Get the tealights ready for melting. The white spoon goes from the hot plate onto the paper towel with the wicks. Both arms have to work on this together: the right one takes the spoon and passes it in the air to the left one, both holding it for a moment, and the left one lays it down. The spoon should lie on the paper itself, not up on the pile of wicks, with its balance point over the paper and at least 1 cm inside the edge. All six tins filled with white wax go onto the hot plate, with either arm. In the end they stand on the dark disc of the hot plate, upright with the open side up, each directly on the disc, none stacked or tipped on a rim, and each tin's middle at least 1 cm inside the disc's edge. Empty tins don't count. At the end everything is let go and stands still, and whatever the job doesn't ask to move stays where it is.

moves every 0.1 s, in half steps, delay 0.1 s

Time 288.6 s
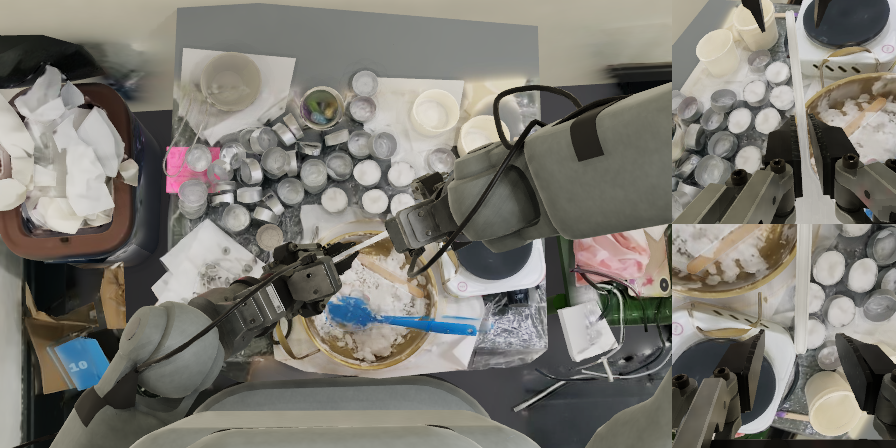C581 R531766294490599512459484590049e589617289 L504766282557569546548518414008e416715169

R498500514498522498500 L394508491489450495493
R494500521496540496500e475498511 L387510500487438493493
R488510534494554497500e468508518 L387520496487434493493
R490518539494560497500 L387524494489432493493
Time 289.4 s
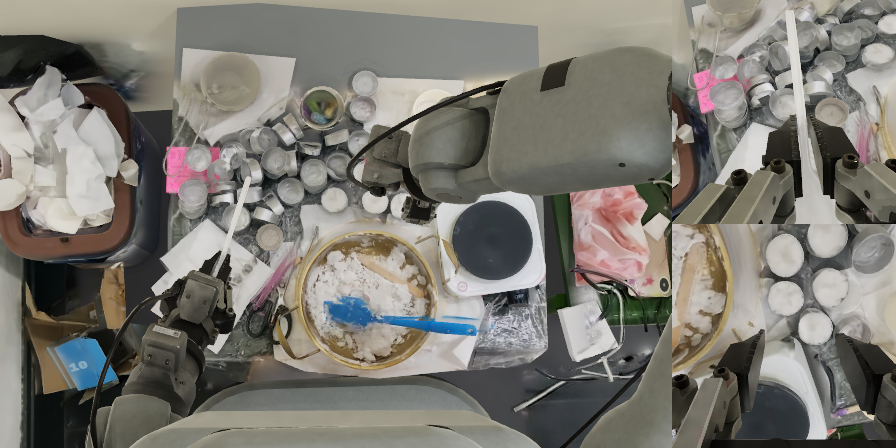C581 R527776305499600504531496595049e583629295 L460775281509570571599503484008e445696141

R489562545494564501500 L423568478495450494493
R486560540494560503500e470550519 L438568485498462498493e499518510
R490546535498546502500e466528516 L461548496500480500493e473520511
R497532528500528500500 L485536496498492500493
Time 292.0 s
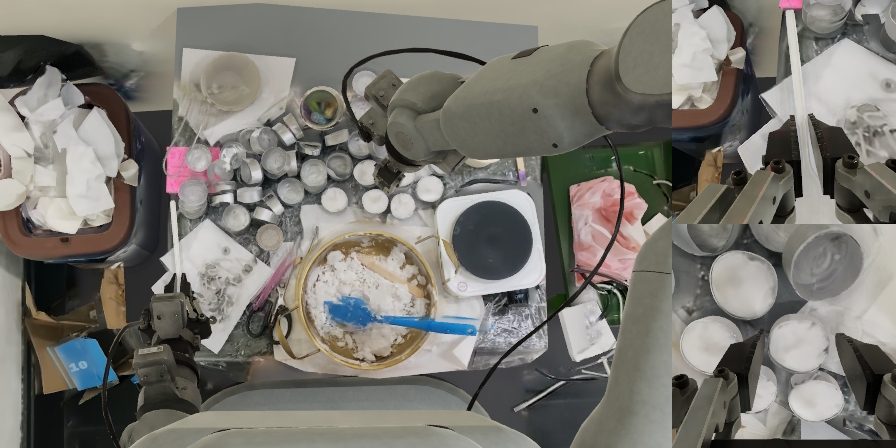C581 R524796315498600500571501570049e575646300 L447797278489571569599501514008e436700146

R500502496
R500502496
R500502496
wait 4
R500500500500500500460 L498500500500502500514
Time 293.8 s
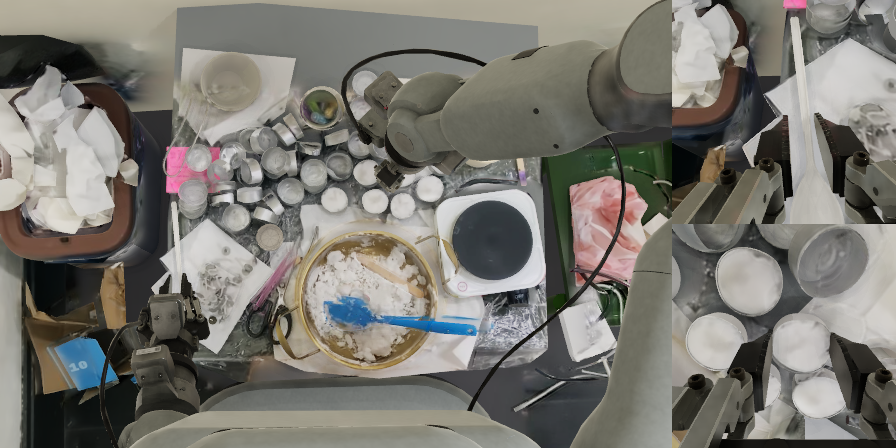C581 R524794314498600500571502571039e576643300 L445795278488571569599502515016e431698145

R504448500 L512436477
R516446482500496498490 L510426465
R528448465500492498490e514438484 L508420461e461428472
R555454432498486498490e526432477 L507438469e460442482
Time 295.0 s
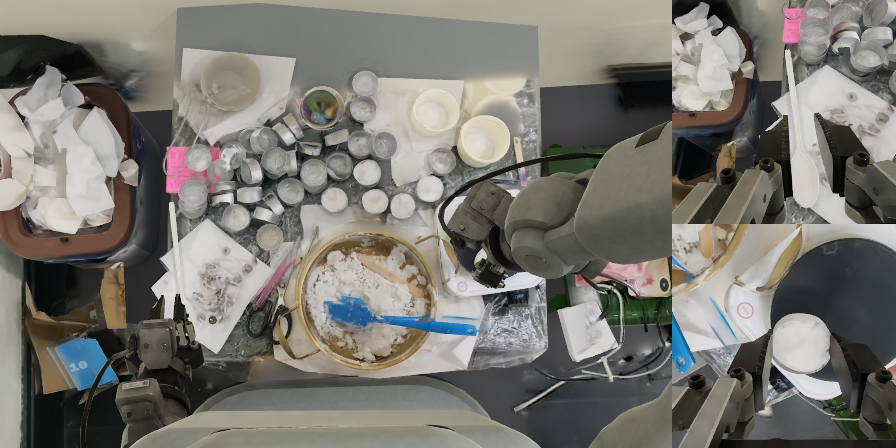C581 R553777279498600499550501587039e595621287 L447776269489571569599501514016e420683140

R505500493
hold
hold
hold
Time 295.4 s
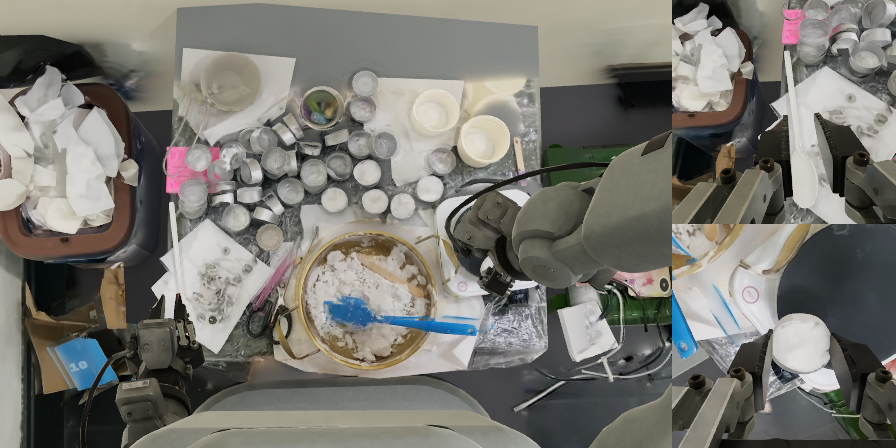C581 R553777278498600499550502587039e595622287 L447776269489571569599501514016e420683140

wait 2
R500508502
R500518502
R500522500
R500520500
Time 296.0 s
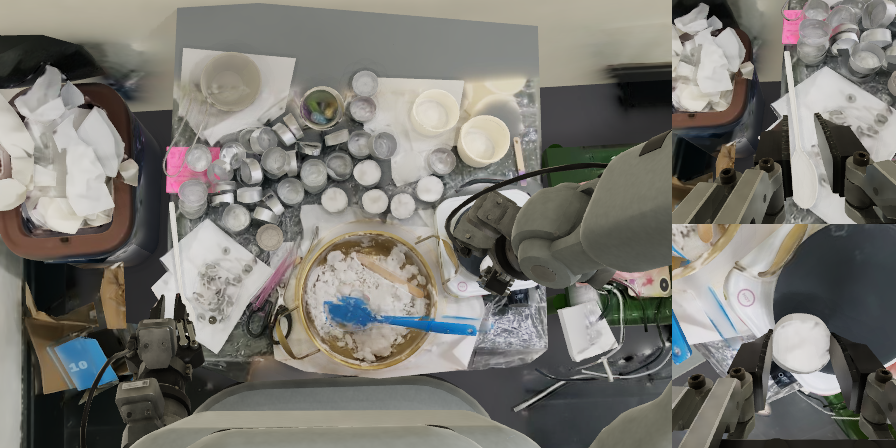C581 R554780278498600500550501586039e595623288 L447776269489571569599501514016e420683140

R498510500
R500504500
hold
hold
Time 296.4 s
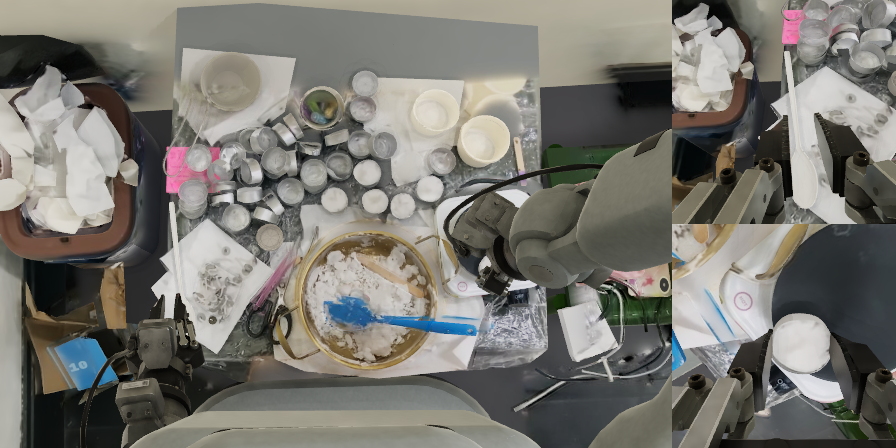C581 R553781279498600500550501587039e595625288 L447776269489571569599501514016e420683140

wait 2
R500500498500500500514
R500500498500500500513
R500490498500500500511
R500482498
R494470505500498500500
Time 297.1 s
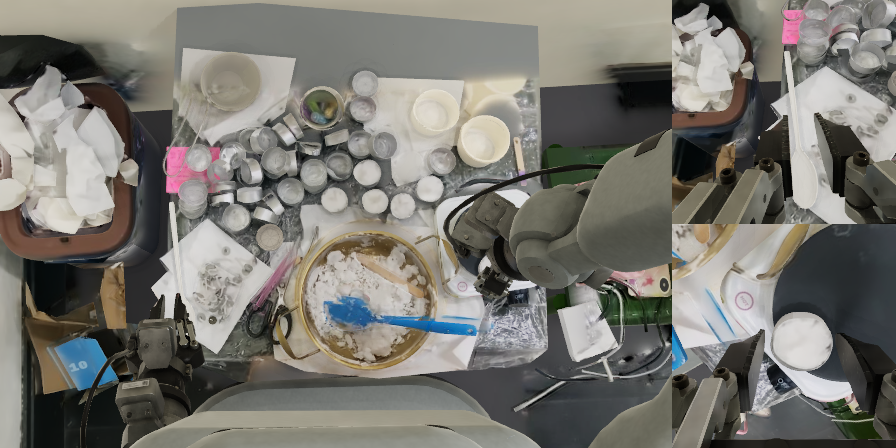C581 R553780279498600500550501587050e594623288 L447776269489571569599501514016e420683140

R493462507500496498500
R469468528500488498500
R445476546500480500500
R427492570502474500500
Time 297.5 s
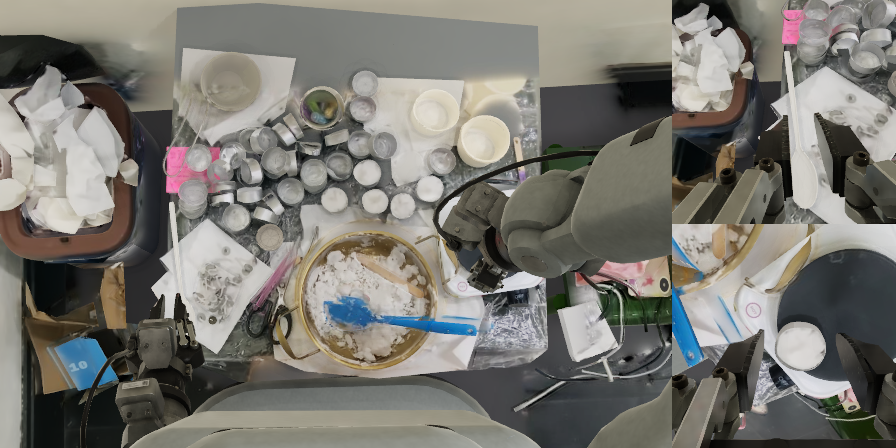C581 R546774283498600499543502590050e589619289 L447776269489571569599501514016e420683140

R418502579502470498500
R423526573502472498500
R434544563502478500500
R455560545500484498500
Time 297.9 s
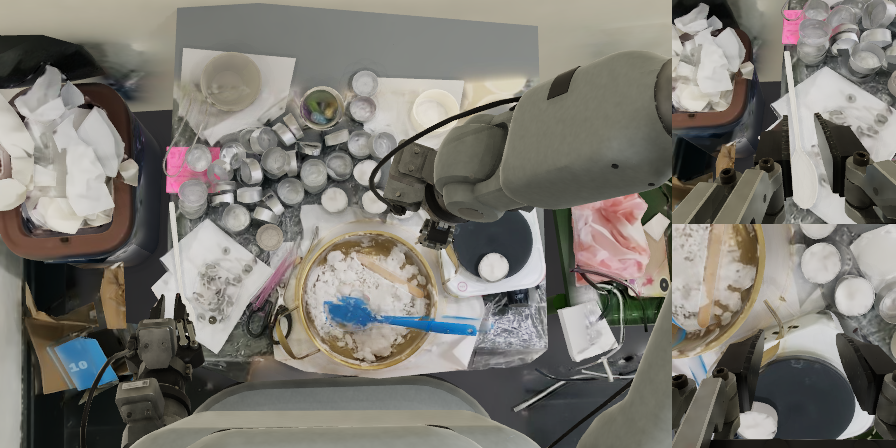C581 R531778296498600499525502597050e576623295 L447776269489571569599501514016e420683140

R462566538500486498500
R477554525500492498500
R486536518500496498500e499544510
R495516509e510526503
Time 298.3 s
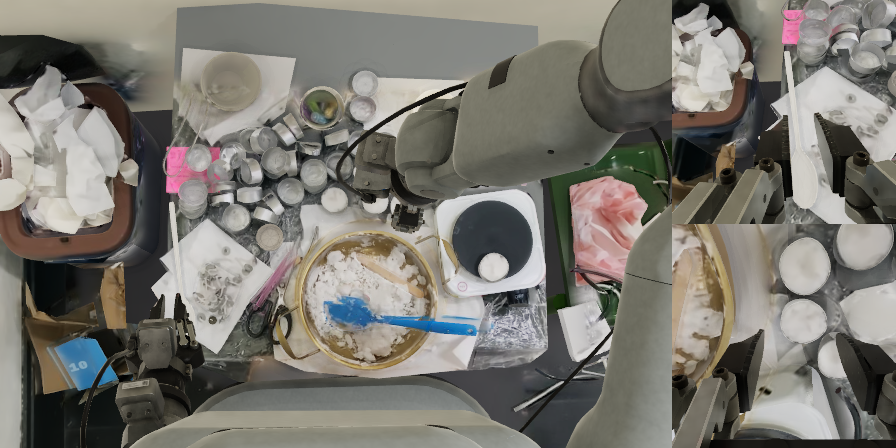C581 R524788302498600499517501598050e568632300 L447776269489571569599501514016e420683140

R500504504
R504500502
R506500501
R506500499
R506500499
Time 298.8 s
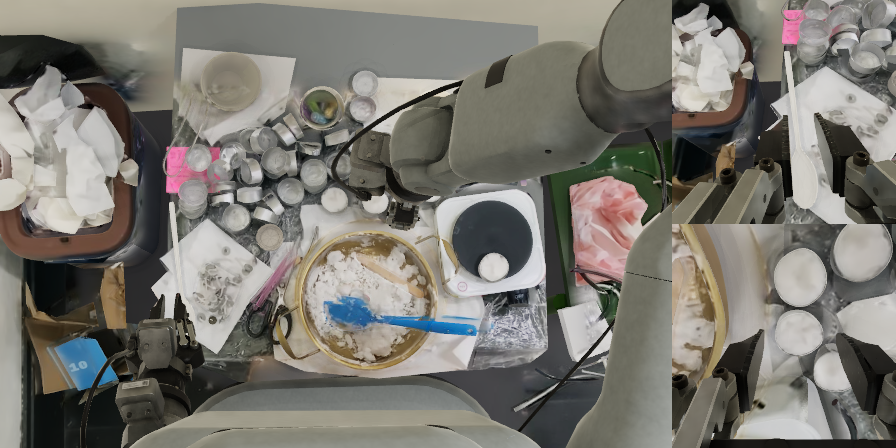C581 R524789302498600499517502598050e569634300 L447776269489571569599501514016e420683140

hold
hold
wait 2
R502506500
R502514500
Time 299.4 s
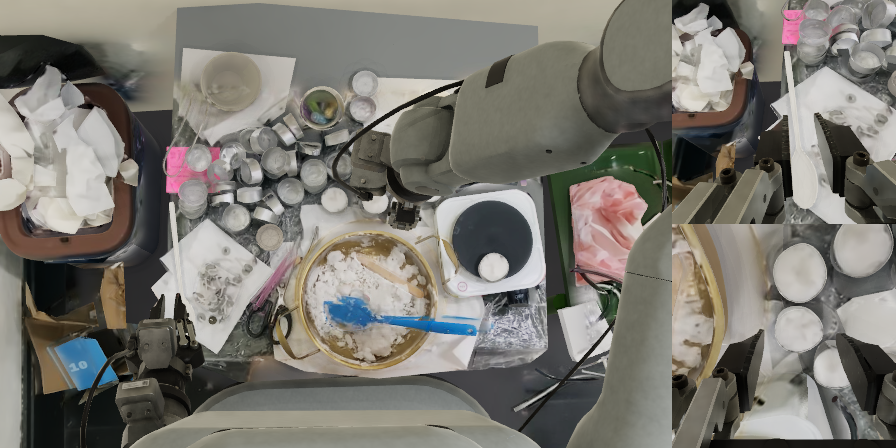C581 R524789302499600499518502598050e569635300 L447776269489571569599501514016e420683140

R500526500
R500536500
R498530500e510536503
R496522500e514528500
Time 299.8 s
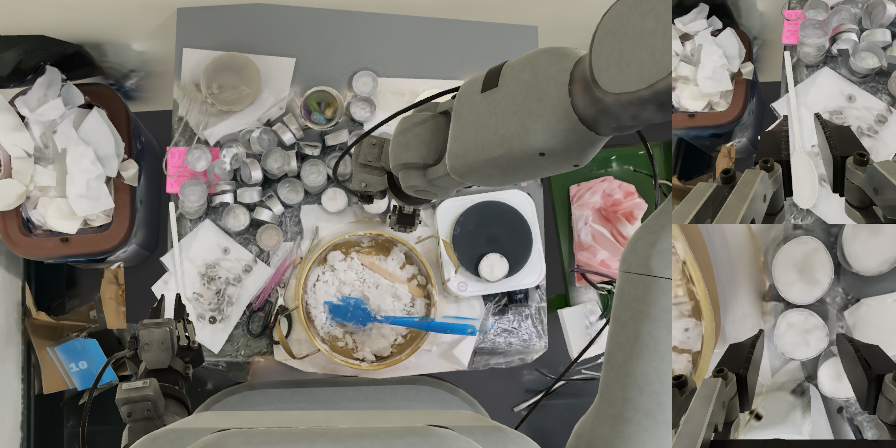C581 R525795302499600499517502599050e569639301 L447776269489571569599501514016e420683140

R498510500
hold
hold
hold
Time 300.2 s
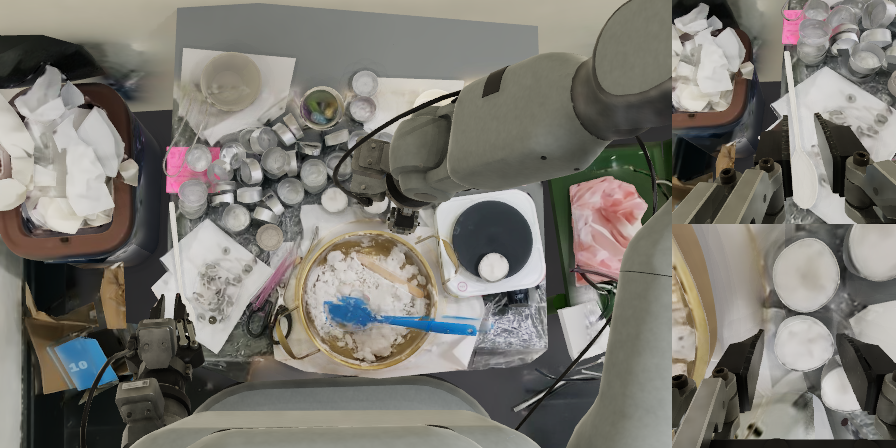C581 R525796301499600498518502598050e570642301 L447776269489571569599501514016e420683140

R500500502502500500460
R500500502502500500460
R500500498500500500461
R500500498498500500467
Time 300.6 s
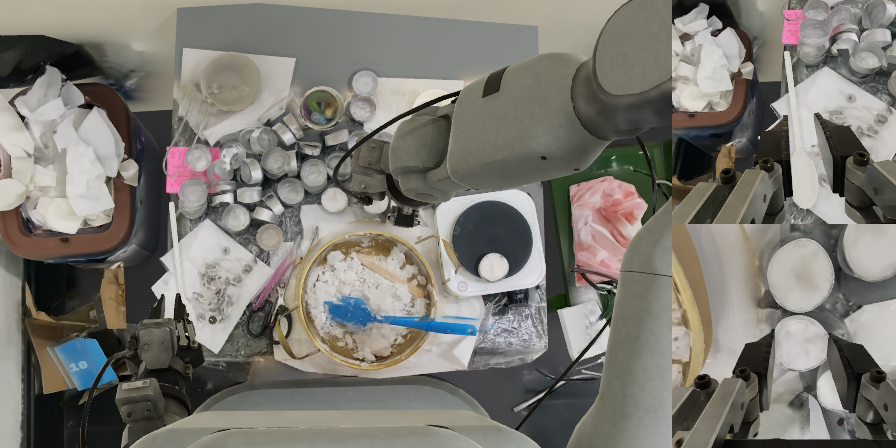C581 R525796302499600499518501598035e570642301 L447776269489571569599501514016e420683140

R500500498498500500467
R500500502500500500467
R500498502
R500496502
R502474500
R504452500
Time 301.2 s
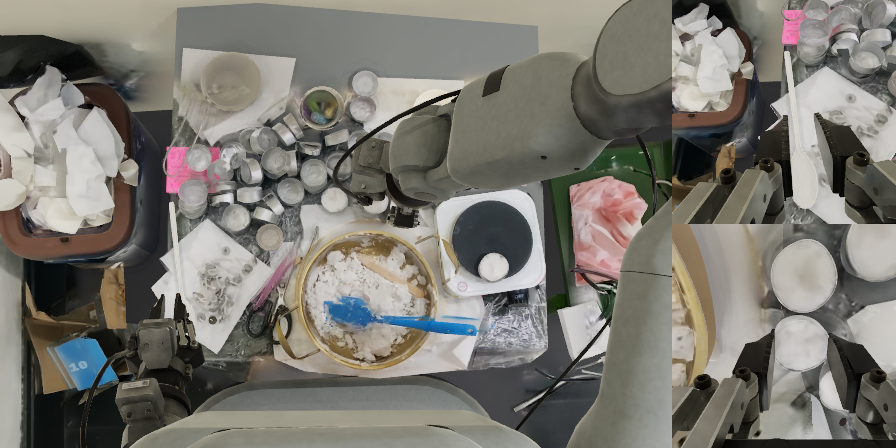C581 R525795301499600499518502598035e572639300 L447776269489571569599501514016e420683140

R515422494
R529402485500498500490
R557408470500494500490
R578422459500494500490
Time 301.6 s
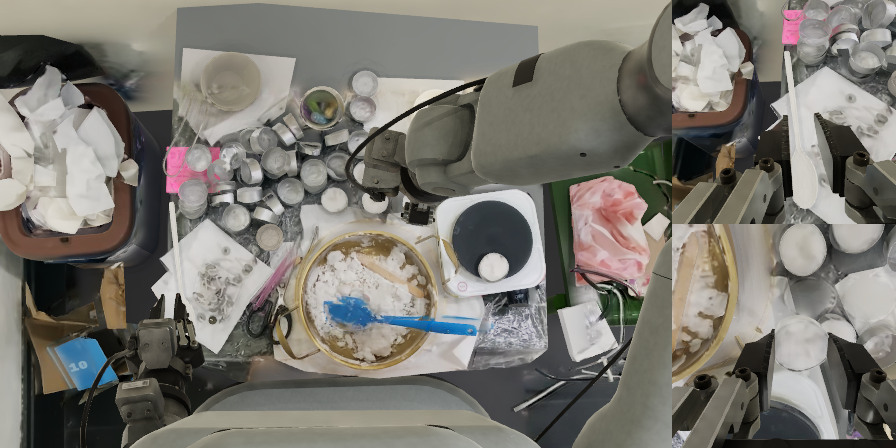C581 R531778299499600499515501599035e578626295 L447776269489571569599501514016e420683140

R601456445498494500490e549428454
R608480440500494502490e546446457
R616500437498494500490
R606508440498496500490
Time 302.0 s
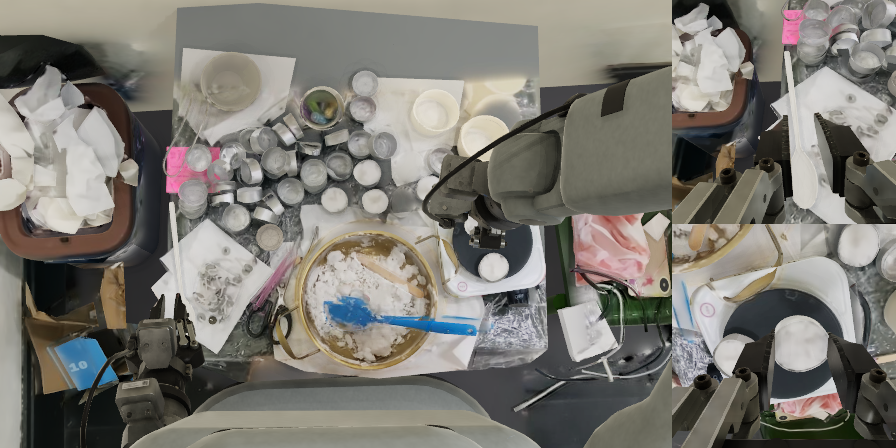C581 R553773289499600499510501599035e588615288 L447776269489571569599501514016e420683140

R574510460
R545510473498500502490
R515506490
R504502496
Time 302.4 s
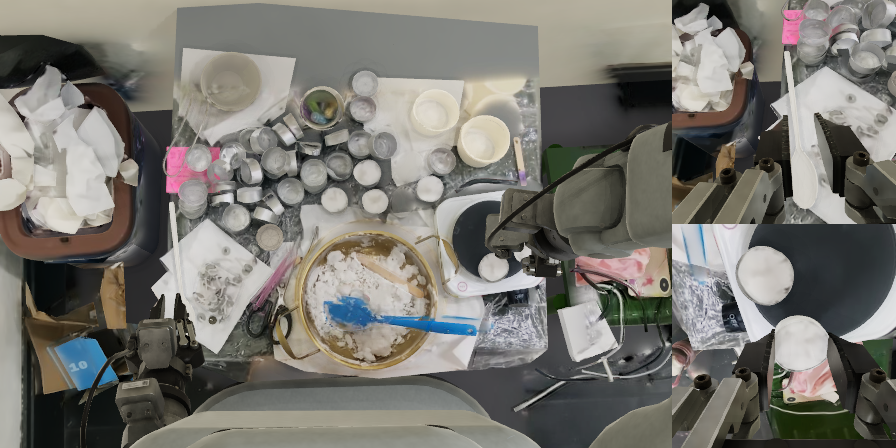C581 R565775283499600499509501600035e594614284 L447776269489571569599501514016e420683140

R496500500
R496500500
R494500501
R496500500
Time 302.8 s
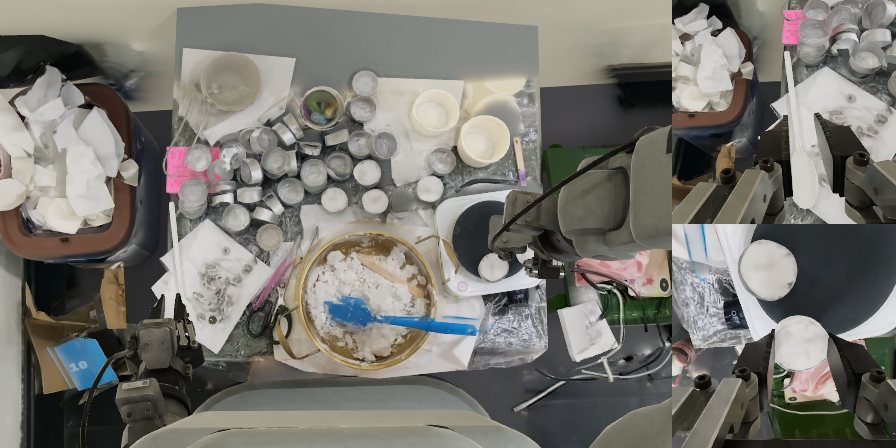C581 R565775283499600499509501600035e595614284 L447776269489571569599501514016e420683140

R498500500
R498510502
R500520502
R494526499
R490530497
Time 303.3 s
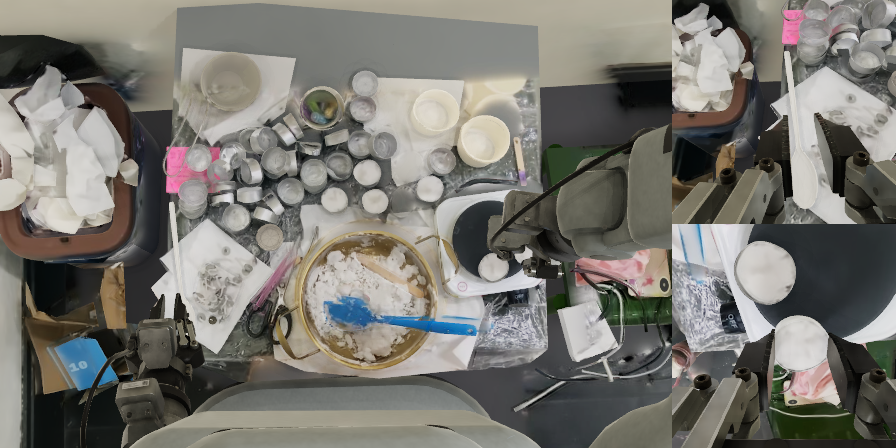C581 R564778283498600499509501600035e595617285 L447776269489571569599501514016e420683140

R489522495
R493514495
R498506498
hold
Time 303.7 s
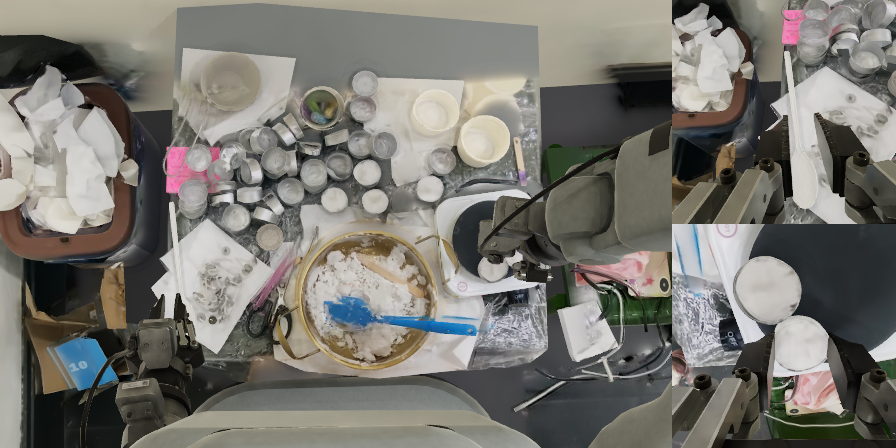C581 R562781282498600499509501600035e594620287 L447776269489571569599501514016e420683140

hold
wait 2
R502500500500498498517
R502500500500498498517
R500490500500500498514
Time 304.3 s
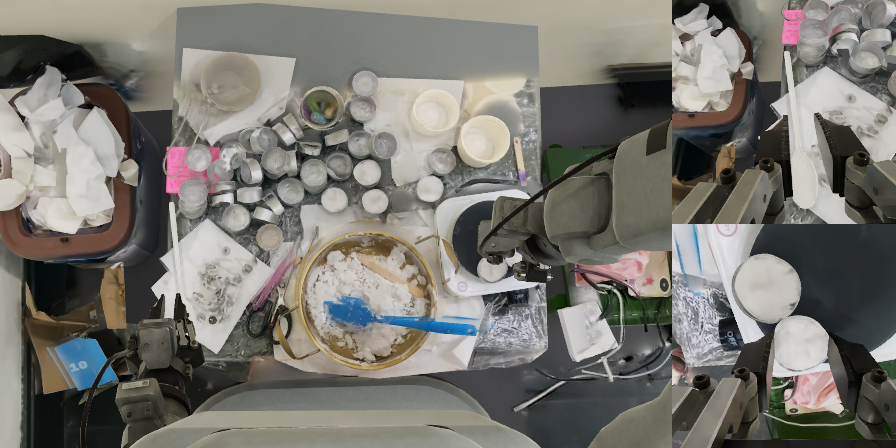C581 R562781282498600499509501600046e594620287 L447776269489571569599501514016e420683140

R502482500500500500505
R490468503500502500500
R485462506500504500500
R454470521500512500500
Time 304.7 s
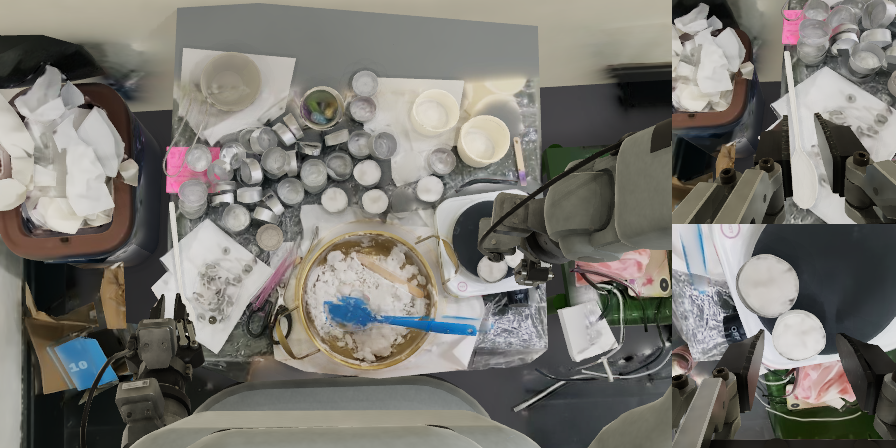C581 R561776283499600498511502599050e593617287 L447776269489571569599501514016e420683140

R429480534502522500500
R406500544502524502500
R402518543500526502500
R404532545500524502500
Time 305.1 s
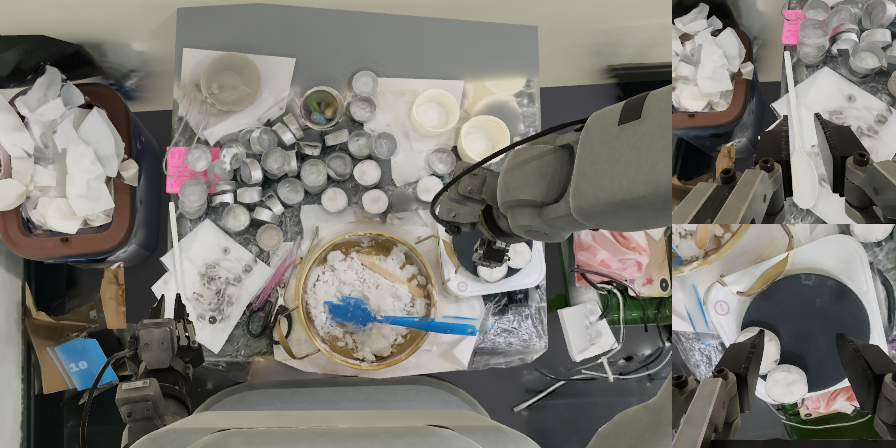C581 R545775290499600499530502595050e588620290 L447776269489571569599501514016e420683140

R410538542502522502500e432548544
R414540540502524500500e428548540
R410540542502524502500
R416538541500522502500
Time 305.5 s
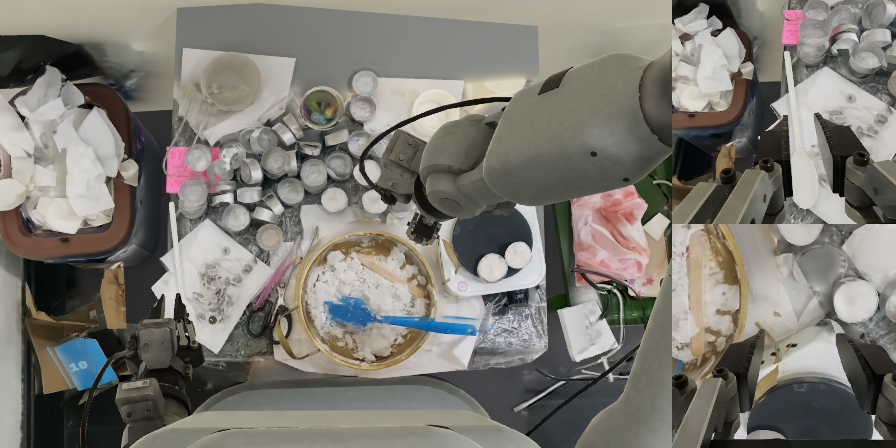C581 R527783298499600499547501588050e576630297 L447776269489571569599501514016e420683140

R424538538500522500500
R443528530502516500500
R462518518500510500500
R483508508e500520502
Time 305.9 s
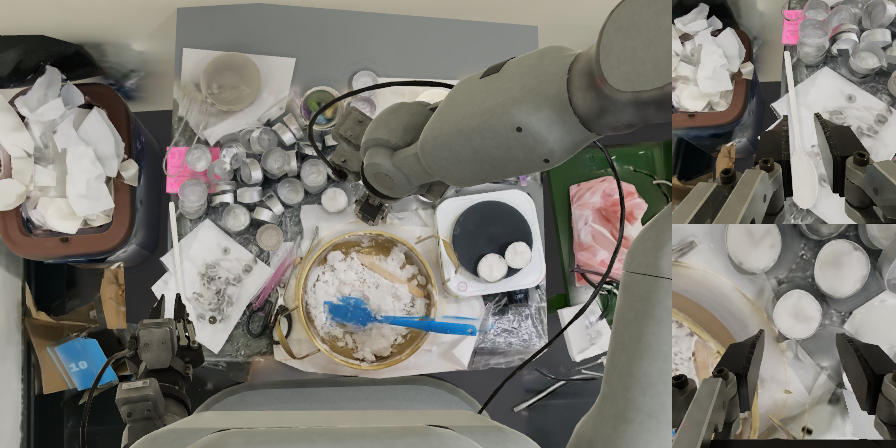C581 R516789303499600499557502582050e569638301 L447776269489571569599501514016e420683140

R494502505e508512499
hold
hold
hold
